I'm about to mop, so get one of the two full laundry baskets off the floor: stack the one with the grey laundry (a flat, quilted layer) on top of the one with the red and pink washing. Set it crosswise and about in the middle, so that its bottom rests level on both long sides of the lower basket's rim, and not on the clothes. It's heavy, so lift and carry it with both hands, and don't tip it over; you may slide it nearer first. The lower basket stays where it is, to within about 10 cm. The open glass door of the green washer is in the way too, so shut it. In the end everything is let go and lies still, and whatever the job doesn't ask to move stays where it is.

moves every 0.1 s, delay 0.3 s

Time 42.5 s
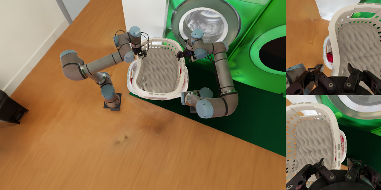C566 R576793455490599501599510489088 L479794465500600500599500489088

done
